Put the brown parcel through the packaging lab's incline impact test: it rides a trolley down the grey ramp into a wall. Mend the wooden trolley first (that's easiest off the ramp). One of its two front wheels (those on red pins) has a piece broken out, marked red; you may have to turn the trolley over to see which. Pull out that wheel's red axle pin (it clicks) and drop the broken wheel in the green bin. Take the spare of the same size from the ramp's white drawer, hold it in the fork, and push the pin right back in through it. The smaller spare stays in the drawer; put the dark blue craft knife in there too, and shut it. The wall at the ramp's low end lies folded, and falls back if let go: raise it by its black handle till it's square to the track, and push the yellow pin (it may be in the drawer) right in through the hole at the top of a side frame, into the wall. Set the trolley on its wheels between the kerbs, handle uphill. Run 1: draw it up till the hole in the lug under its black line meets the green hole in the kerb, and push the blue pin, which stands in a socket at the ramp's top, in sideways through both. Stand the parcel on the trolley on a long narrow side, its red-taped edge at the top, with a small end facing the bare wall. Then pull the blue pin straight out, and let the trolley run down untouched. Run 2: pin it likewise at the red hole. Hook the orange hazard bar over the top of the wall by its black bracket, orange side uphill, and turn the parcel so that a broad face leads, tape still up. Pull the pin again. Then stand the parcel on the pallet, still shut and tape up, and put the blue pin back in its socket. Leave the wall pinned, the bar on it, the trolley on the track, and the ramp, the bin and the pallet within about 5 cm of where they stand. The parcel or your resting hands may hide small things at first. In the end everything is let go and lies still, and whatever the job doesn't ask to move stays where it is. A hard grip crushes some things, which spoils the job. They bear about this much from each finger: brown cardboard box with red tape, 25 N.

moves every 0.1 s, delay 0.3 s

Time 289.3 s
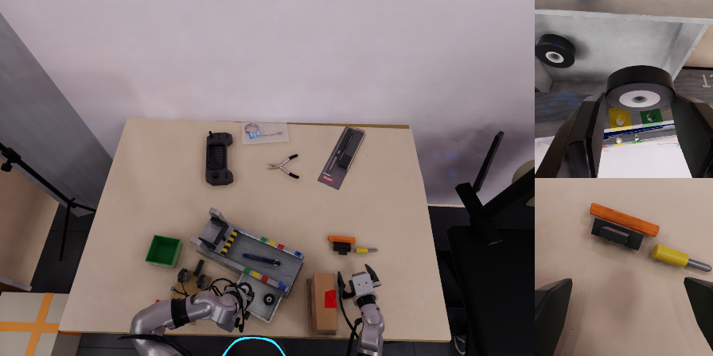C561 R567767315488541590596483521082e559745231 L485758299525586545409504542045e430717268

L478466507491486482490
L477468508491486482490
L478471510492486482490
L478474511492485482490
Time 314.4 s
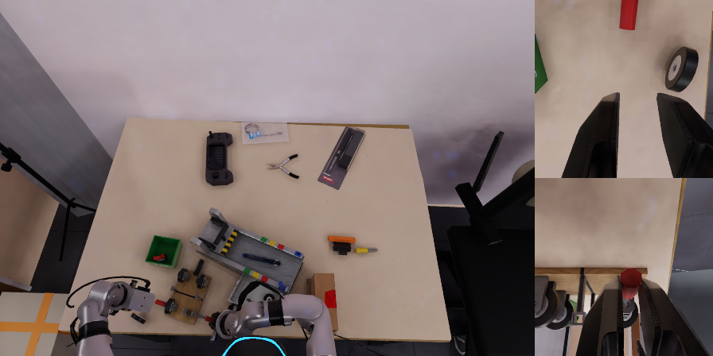C561 R459765278444581515473499404012e527721278 L407756289506599508476510403027e417699245

L496502488497505503500
L496502486497506503500
L496502487496506502500
L496502487496505502500
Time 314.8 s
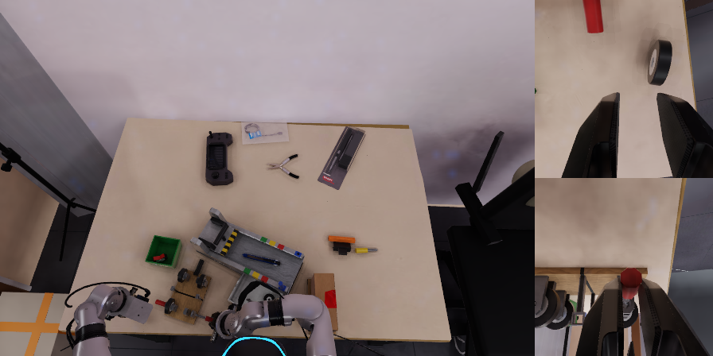C561 R459765278444581515473499404012e527721278 L407756285503600505464506407027e417697244

L495502487497505502500
L496501489497503502500
L497502492
L497502495
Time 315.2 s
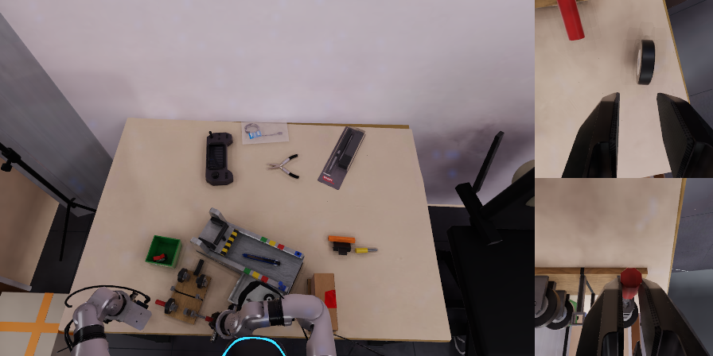C561 R459765278444581515473499404012e527721278 L406756282501600503456503410027e418696243

L497501495
L497501496
L498501496
L497501496
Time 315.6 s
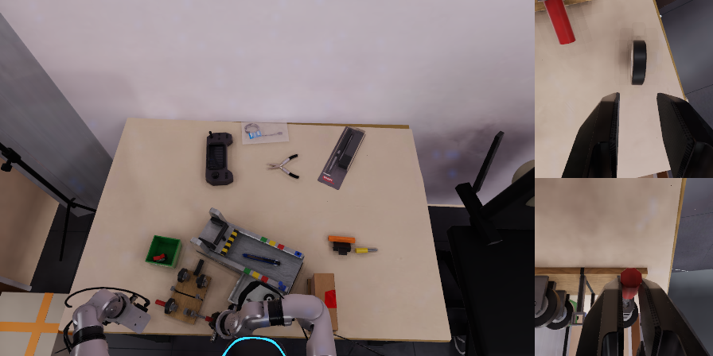C561 R459765278444581515473499404012e527721278 L406756281500600502454502411027e418695242

L498501497
hold
hold
hold
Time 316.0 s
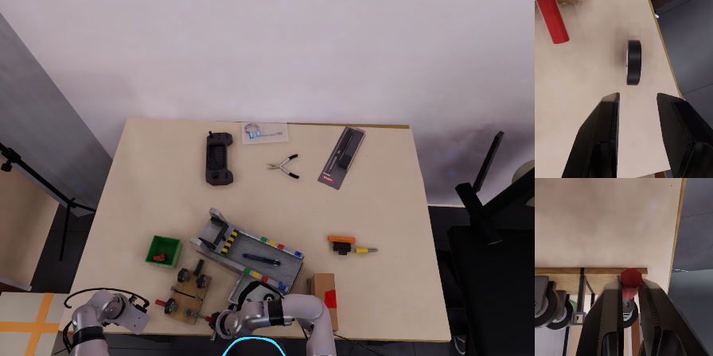C561 R459765278444581515473499404012e527721278 L405756280500600500454500411027e418695242

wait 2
L498513503501501500500
L495527506501502500500
L495530505
L496523503
L497512502
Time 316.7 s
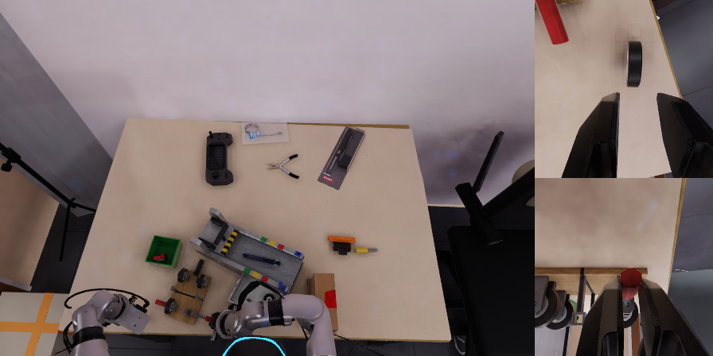C561 R459765278444581515473499404012e527721278 L405759280501600500454501411027e418696243

L499510502
L499505502
L500503502
L500501502501500500473
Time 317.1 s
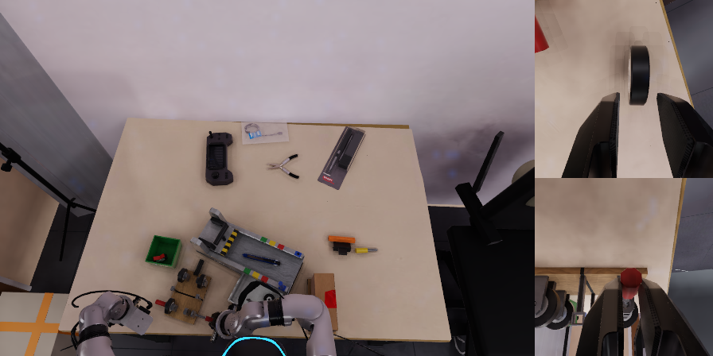C561 R459765278444581515473499404012e527721278 L404767280500600500453500412027e417702245

L501501502501500500473
L501501502500501500485
L501501501500501500490
L501501501500501500490
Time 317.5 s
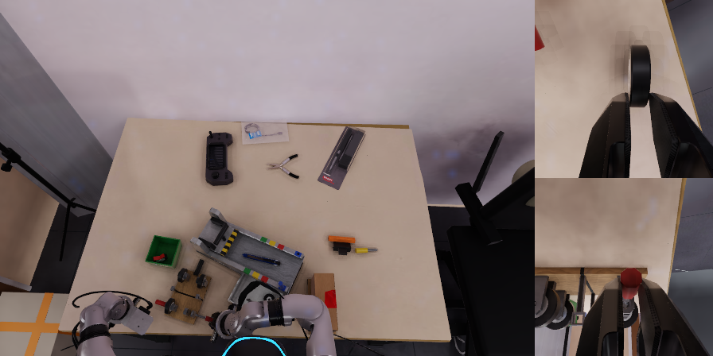C561 R459765278444581515473499404012e527721278 L404768281500600501453501412014e417703245

L501501501501500500490
L502489500500499498490
L503477499500498497490
L507476496499492492490
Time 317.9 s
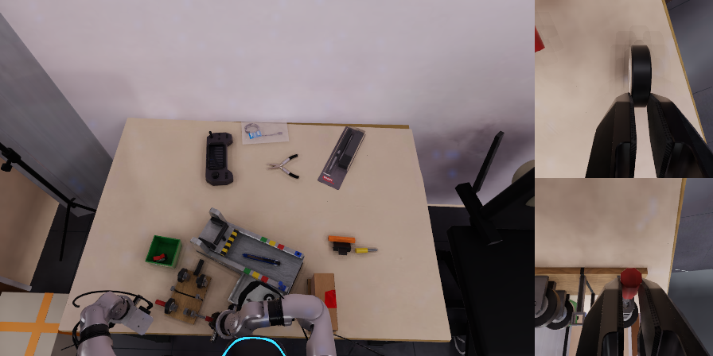C561 R459765278444581515473499404012e527721278 L404768281500600500453500412012e417702245

L510482494498488488490
L514490492497484484490
L513492490497483484490
L513493490497483483490
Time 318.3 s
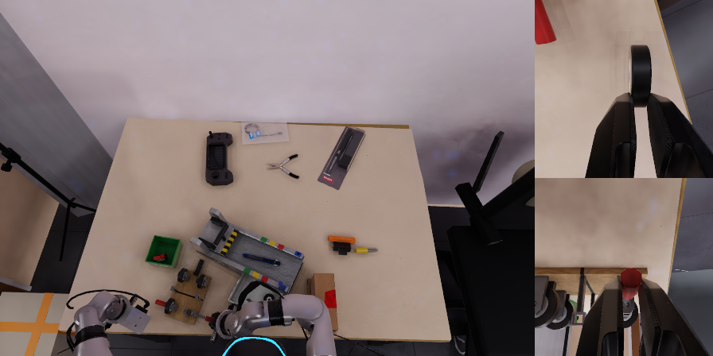C561 R459765278444581515473499404012e527721278 L405762280504600500458501409012e417700244

L513492491497483484490
L513492492498483484490
L513492491497483484490
L513492492498483483490
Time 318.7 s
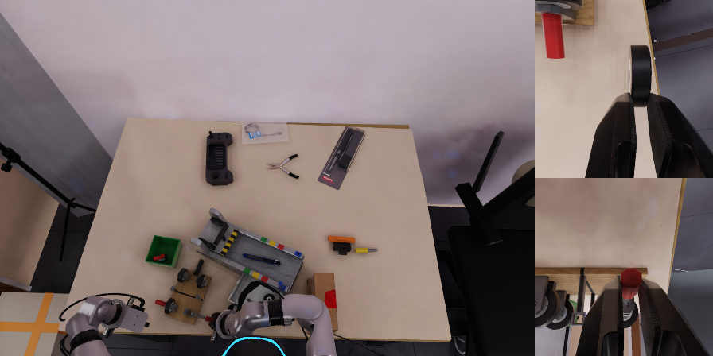C561 R459765278444581515473499404012e527721278 L409760276523597497476502403012e417699243

L513492492498482483490
L512492493499482485490
L513492495500482485490
L514493497501482486490
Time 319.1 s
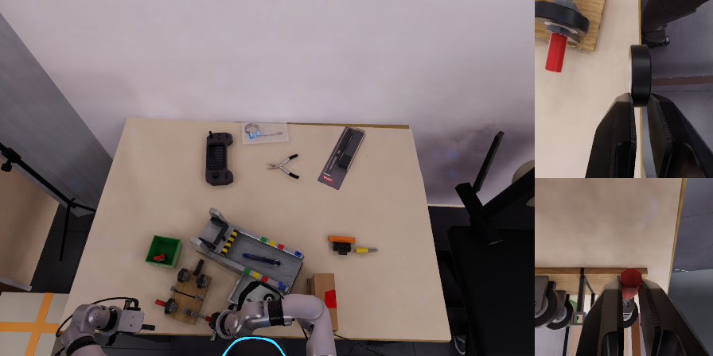C561 R459765278444581515473499404012e527721278 L414759272541591499497500400012e417699242

L514494499502482486490
L514494500504482487490
L514496501505482488490
L513496502506481489490
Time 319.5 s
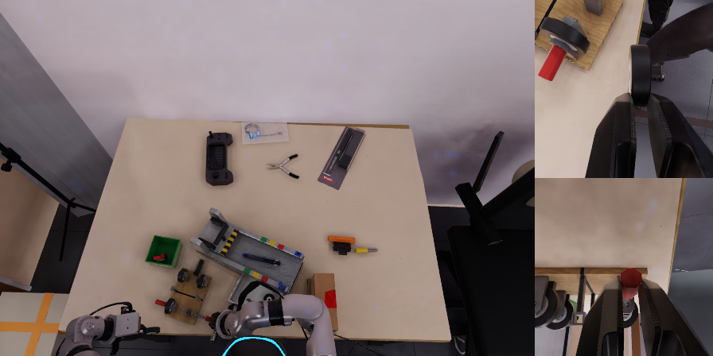C561 R459765278444581515473499404012e527721278 L418757269556583507517496402012e417696241

L513497503506481489490
L513497505507480490490
L513498506508480491490
L514499506509480493490
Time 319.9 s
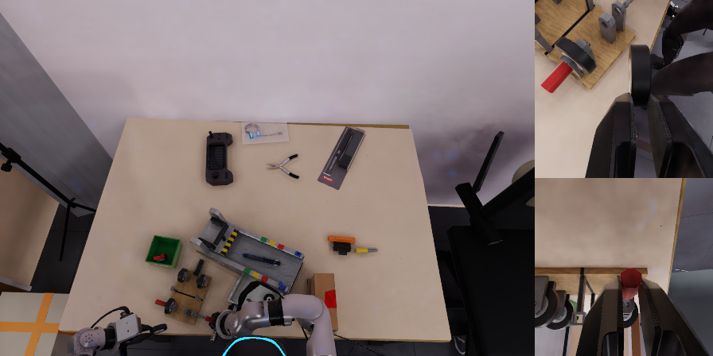C561 R459765278444581515473499404012e527721278 L424755270564573524537497407012e418694240

L514499507510480493490
L515500506509480494490
L516500505509480493490
L517501504508481492490
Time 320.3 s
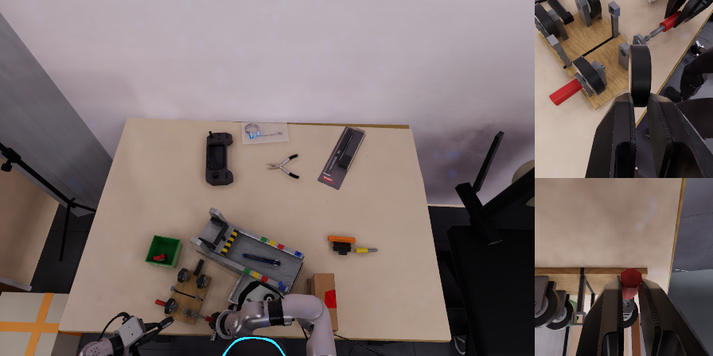C561 R459765278444581515473499404012e527721278 L429754273563562547559502419012e418693240

L517500504509481492490
L517501504509481492490
L517501503508481492490
L518501503508482492490
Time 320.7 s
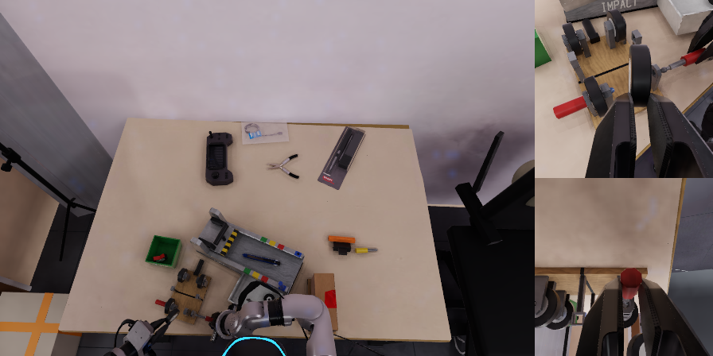C561 R459765278444581515473499404012e527721278 L433754277553550569577506437012e418694240

L518500504508483493490
L514500501505489495490
L512501501504491496490
L510502501504491496490
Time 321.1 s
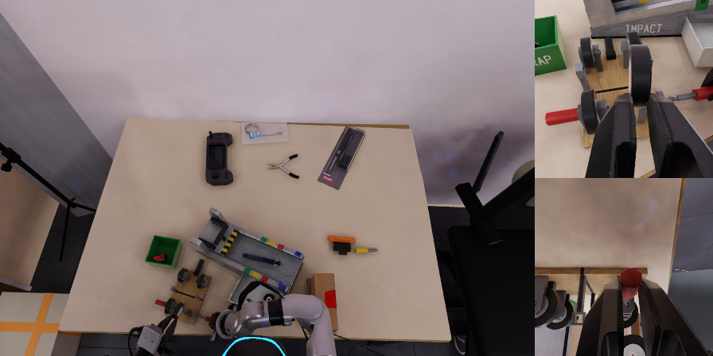C561 R459765278444581515473499404012e527721278 L438754280537537585591505458012e416699238

L512504501504491495490
L509505499502495497490
L506507498
L504508497
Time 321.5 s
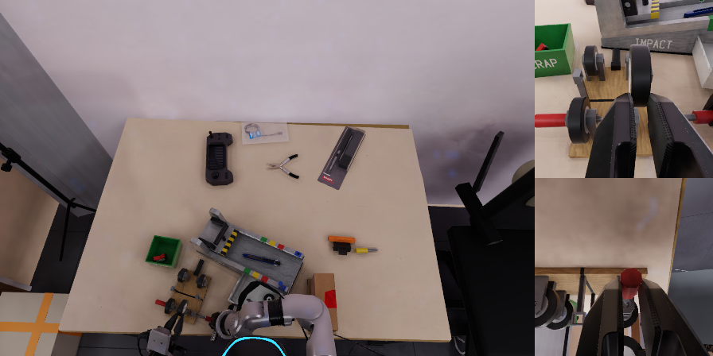C561 R459765278444581515473499404012e527721278 L441754282526529592596504471012e416703236

L504509497500500499490
L503507497
L504504497
L503502497
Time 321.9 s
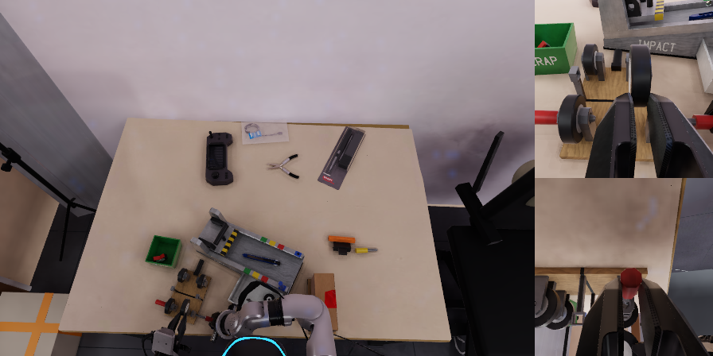C561 R459765278444581515473499404012e527721278 L442756282523527593597503475012e415707235

L504501497
L504501497
L504501497
L503501497
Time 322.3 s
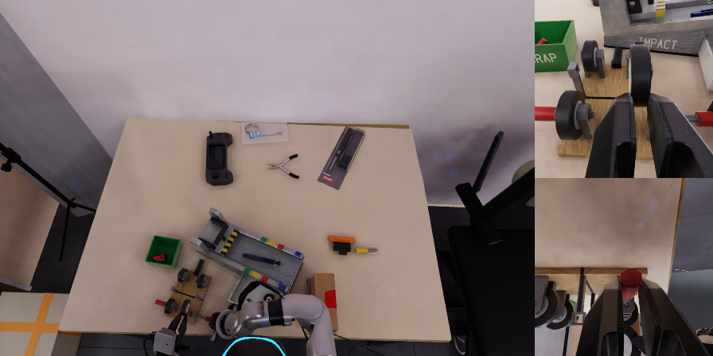C561 R459765278444581515473499404012e527721278 L442757282523527594597503476012e415709235

L502501498
L501501498
L501500499
hold
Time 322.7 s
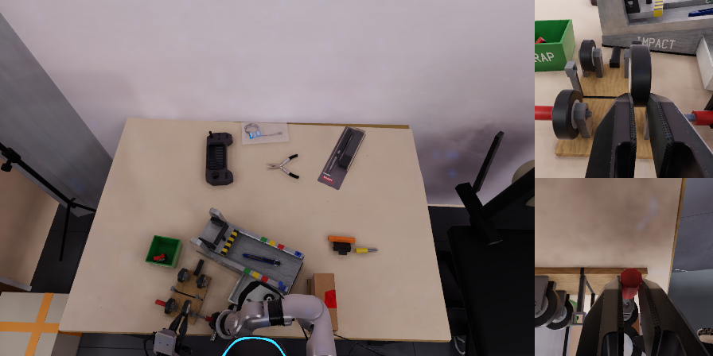C561 R459765278444581515473499404012e527721278 L443757282523527593597503475012e415709235

hold
hold
hold
R498500501501501504490 L500502498500502500490
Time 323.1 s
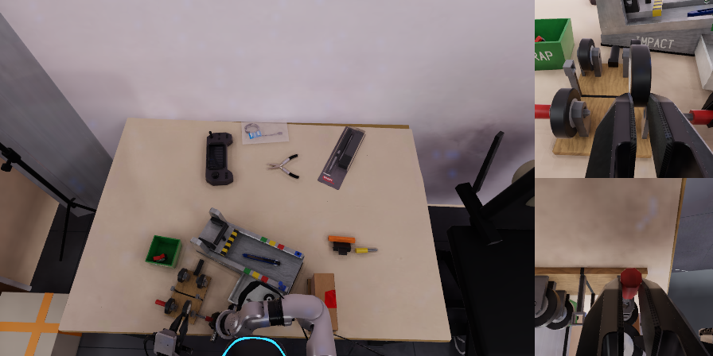C561 R459765278444581515473499404012e527721278 L443757281523527593597502475012e415709235

R496499501502502508490 L500504495500503500490
R496499500502501507490 L499504495
R497499501502500504490 L500502497
L500503499
L500506499
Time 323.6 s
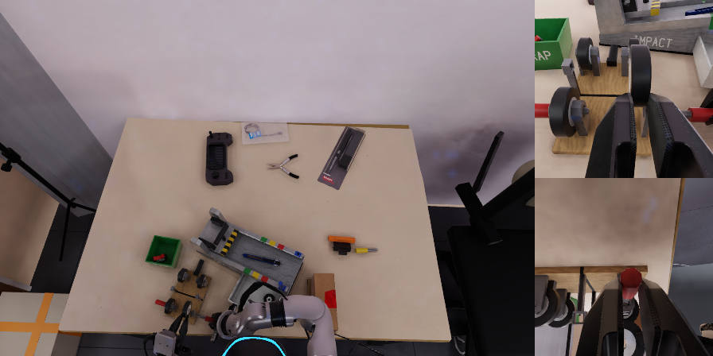C561 R458765278440578517471498404012e528722277 L443758281525527593596502473012e415710234

L500509500
L499510500
L498509500
L498509500
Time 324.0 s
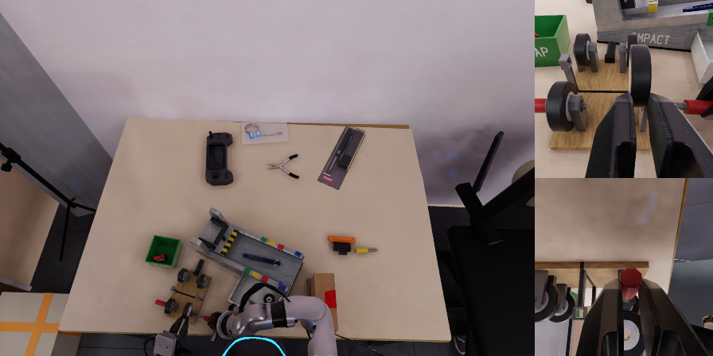C561 R458765279439577518471499404012e529722277 L443759280526526593596501473012e415711234

L498509500
L498509501
L498509501
L498509501
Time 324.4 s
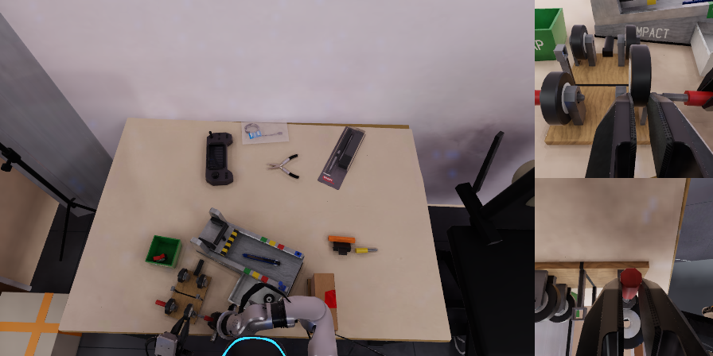C561 R458765279439577518471499404012e529723277 L443762280527526593596501472012e415714233

L498509500
L498509500
L498509501
L498509501
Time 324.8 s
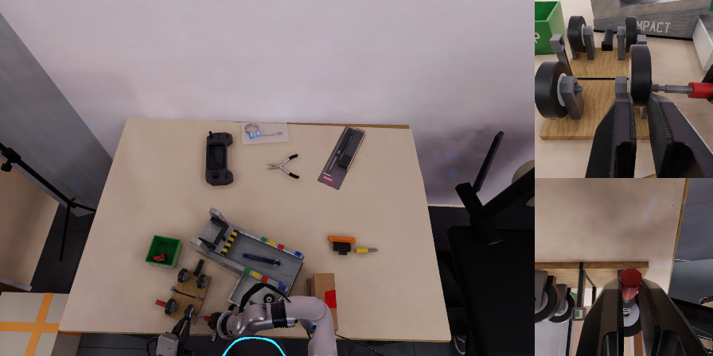C561 R458765279439577518471499404012e529723277 L443765280527526593596501472012e416716232

L498506501
L498503501
L498501501
L498501501
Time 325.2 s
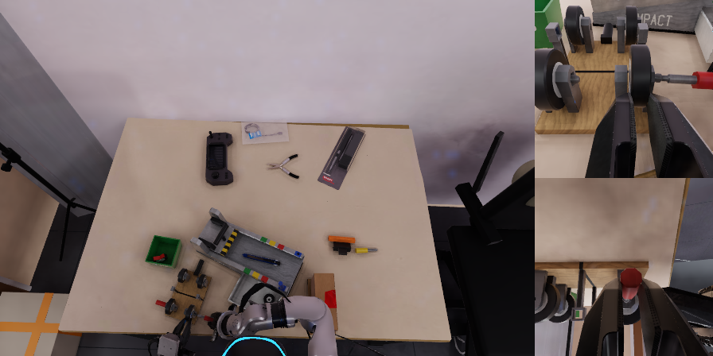C561 R458765279439577518471499404012e529723277 L443767280527527593596502472012e416718232

L498501501
L498501501
hold
hold
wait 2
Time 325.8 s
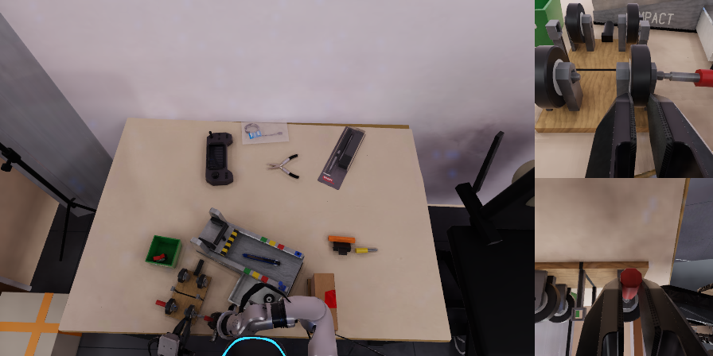C561 R458765279439577518471499404012e529723277 L443768280526527593596502472012e416719232

R500500500500499498490
R501500501499498497490
R498500502499498497490
R494500501
R494500501
R493499502
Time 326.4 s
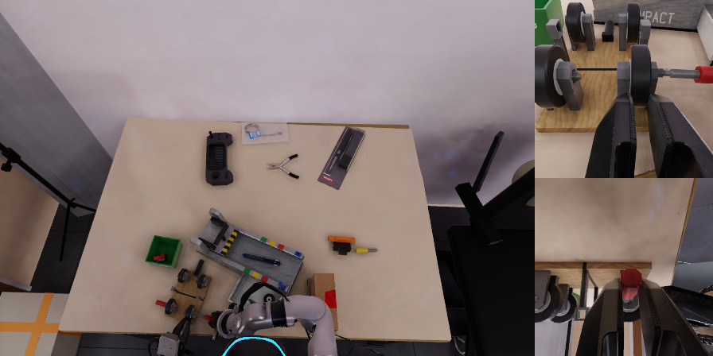C561 R458765280440578518472500404012e529722277 L443768280526527593596502472012e416719232

R491498502
R491498503
R490497503 L503500499
R489496502 L504499499
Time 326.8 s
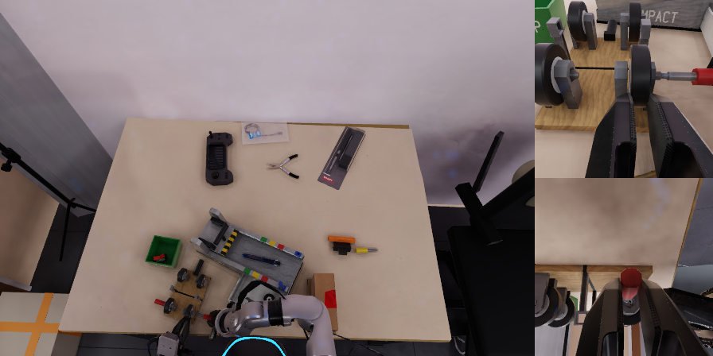C561 R457766280441579516473500404012e527721278 L442768280525527593596502474012e416719232

R488495502 L505499499
R487495502 L506500498500503499490
R486494502 L507500498500504498490
R486494502500501503490 L508500498500504498490
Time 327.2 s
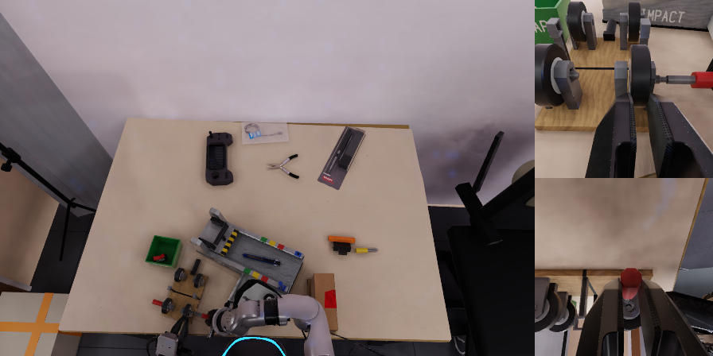C561 R455767280442580516473500404012e524721277 L441768281523527594597503476012e416719232

R485493503501501503490 L510500497500505498490
R500500500500500500490 L511499497500505498490
R500500500 L512500497499506498490
R499499497 L512500497499505498490
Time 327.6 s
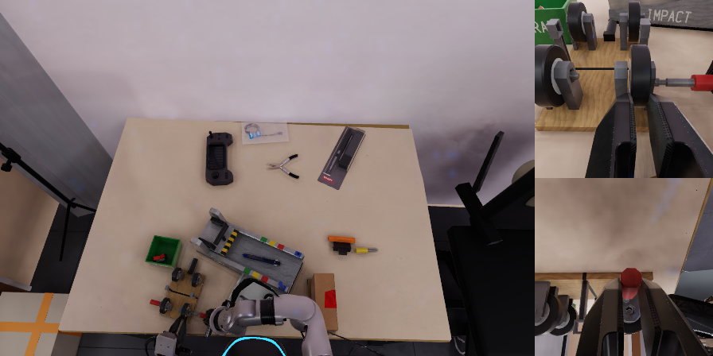C561 R454767281444581515473500404012e522721277 L439768281520527594597504478012e416719232

R496498500 L510500497500504498490
R496497500 L509499497500504498490
R495497500 L509499497500504498490
R495496500 L509499497500504498490
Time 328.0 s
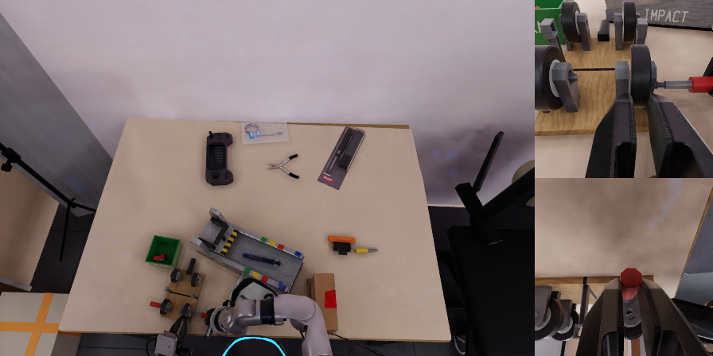C561 R455768281445582515474500404012e522720277 L440768281522528594597504476012e416719232

R495496500 L509499497500504498490
R496494498 L509499497500504498490
R496492496 L509499498500504498490
R496490494500501503490 L509499497500504498490
R495488494500501504490 L508499497500504498490
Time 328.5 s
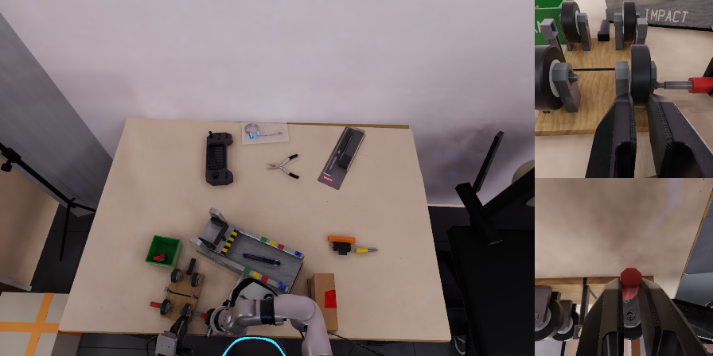C561 R455768281445582515474500404012e522721277 L440768281522528594597504476012e416719232

R494487493500501505490 L506500498500503499490
R493486493499501506490 L505500499
R492488493499501506490 L504500499
R492490495498501505490 L504500499
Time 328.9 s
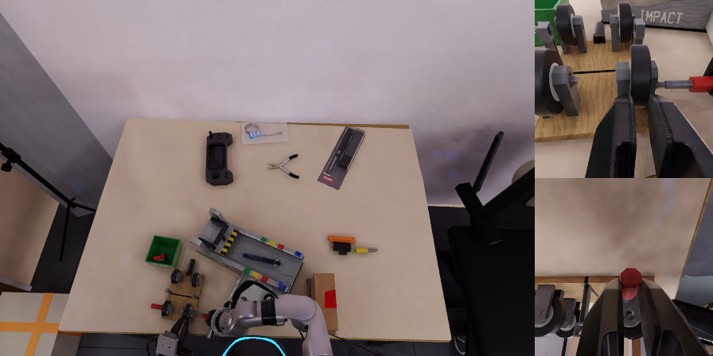C561 R456767281446582518473503404012e523721277 L441768281524527593597503475012e416719232

R491491496498500505490 L503500499
R491491496498500505490 L502500499
R491491497499500505490 L503500500
R491491497499500505490 L502500500
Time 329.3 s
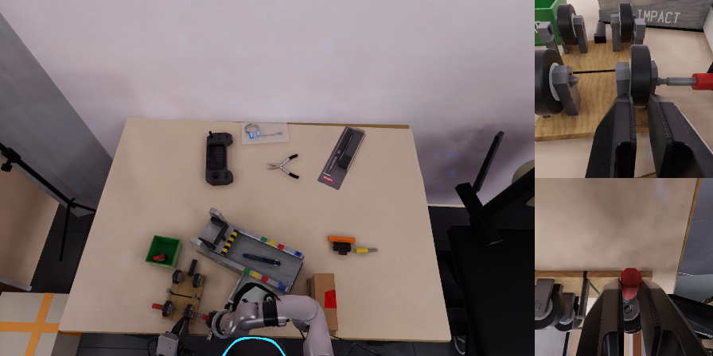C561 R456766280445582519472503404012e524721277 L442768280524527593597502474012e416719232

R491491497499500505490 L502500499
R491492497499500504490 L502500499
R492491499499497504490 L502500499
R493491500499494504490 L502499499
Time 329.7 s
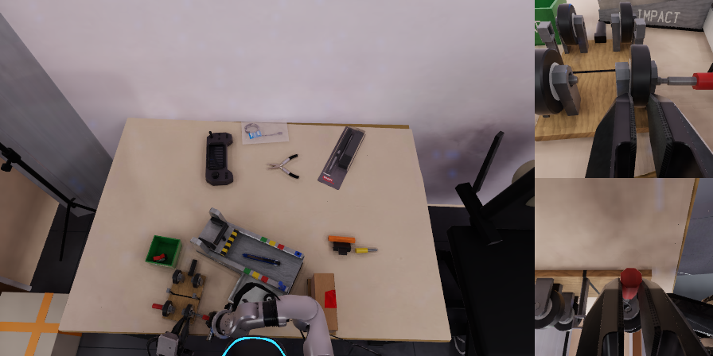C561 R456766279445582518472503404012e524721278 L442768280524527593597502474012e416719232

R494491501500492504490 L502499499
R496492504502491504490 L502498500
R492493504502494504490 L502498500
R491496501501496502490
R490496502 L497500502
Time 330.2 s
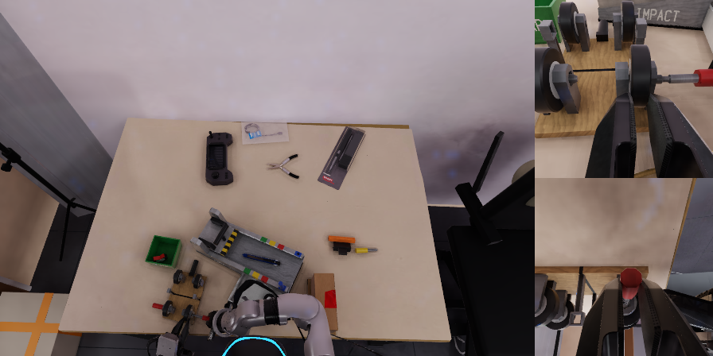C561 R456765279443581513478501402012e525719278 L442768280525528593596502473012e416719232

R490496501 L496500502
R489496501 L497500501
R489496501 L497500501
R488496500 L497500501
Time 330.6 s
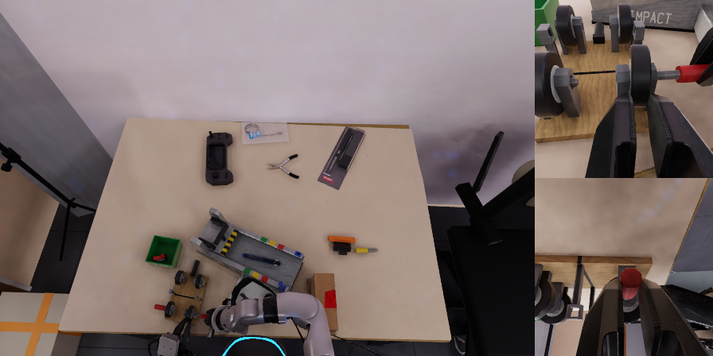C561 R455765280442580512482502402012e524718278 L444768280527527592596501471012e416718232

R488496500 L498500501
R489496500
R489496500
R488496500
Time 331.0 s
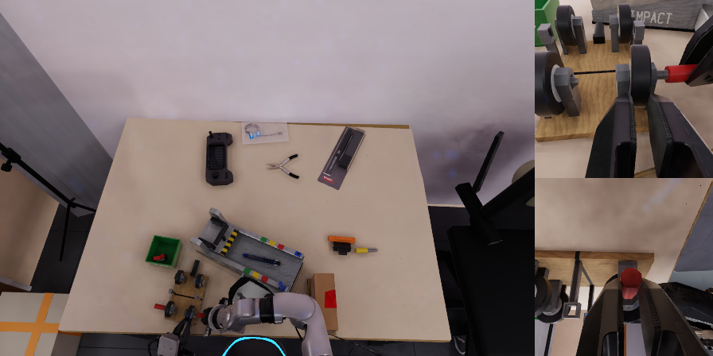C561 R452765281441580512482502402012e522718278 L443767280527527592596502472012e416718232

R488496500
R488496500
R487496500
R488496500
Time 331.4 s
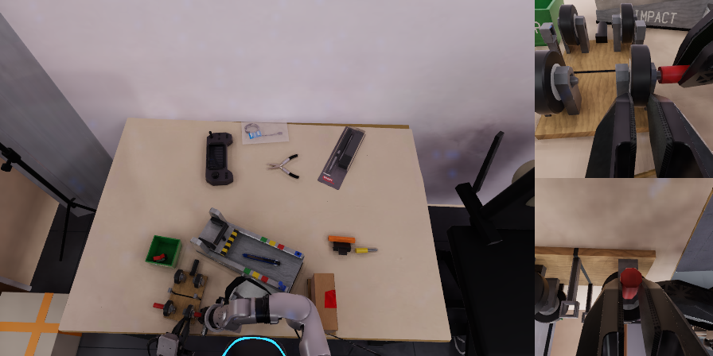C561 R450765281442580513482502402012e519718278 L442768280525527593596502473012e416718232

R490496499 L503500499
R493495499 L504500499
R493495498 L505500498
R493495498 L505500498
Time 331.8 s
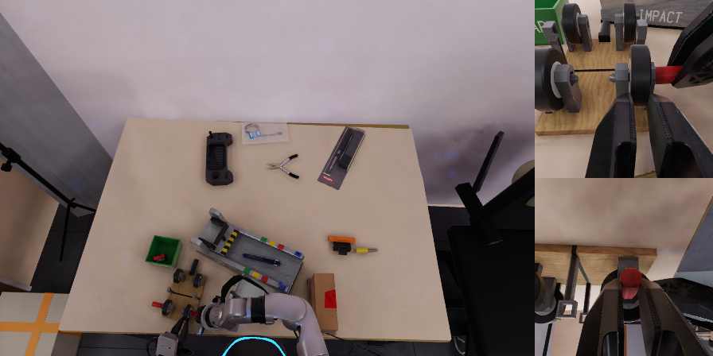C561 R448765282442581512482502402012e517717277 L441768280523528593597503475012e416718232

R494495499 L505500499
R494495499 L505500499
R493495498 L505500498
R493495498 L505500498
R494495498500499502519 L505500499500502499516
R494495498500499502519 L505500499500502499516
R494496499500499502515 L503500499500501499512
R497498499 L497499501
L497499501
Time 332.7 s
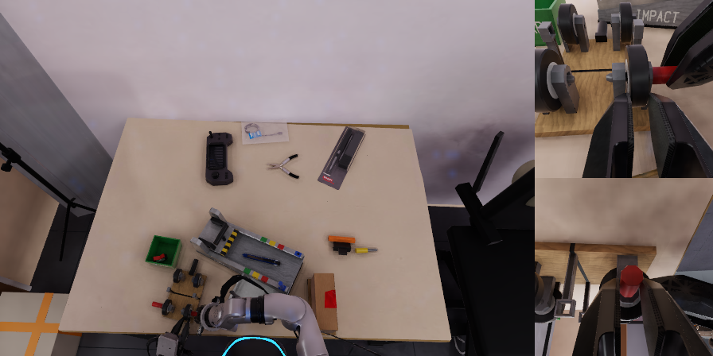C561 R447764282441580512482502402021e516717277 L443768280526528592596503472019e416718232

L497499501
L497500501
R510488498 L497490499
R520476497 L497481496
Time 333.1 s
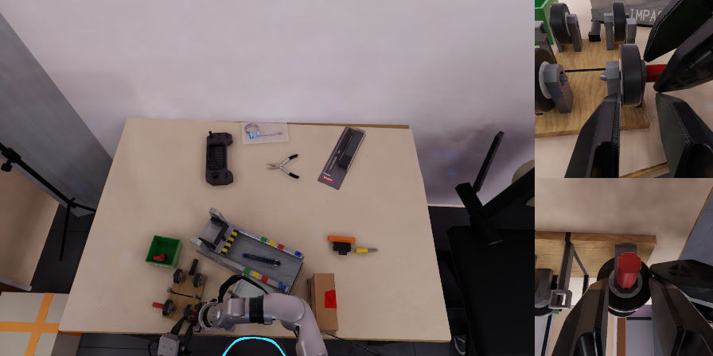C561 R446763282440579512482502402030e516716277 L443768279527528592596502471025e416718232

R530471503499502496500 L498474494
R532472512499504493500 L501474493
R532479521498506490500 L501482496
R531485525498506489500 L502491499
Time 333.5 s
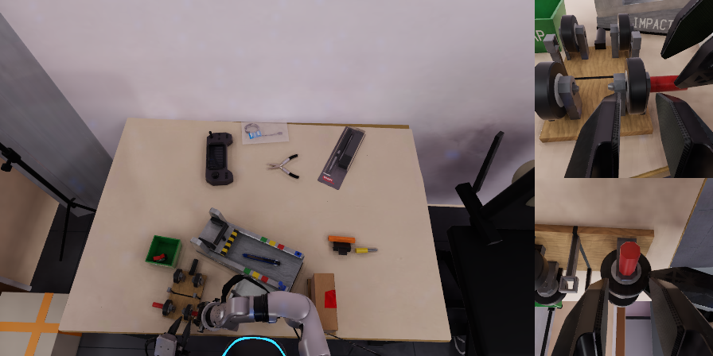C561 R450759282440579513483503402030e519714278 L442764279526527593596502472026e416715232

R530489528498507488500
R531490531498508488500
R532490531498509488500
R532490532499509488500
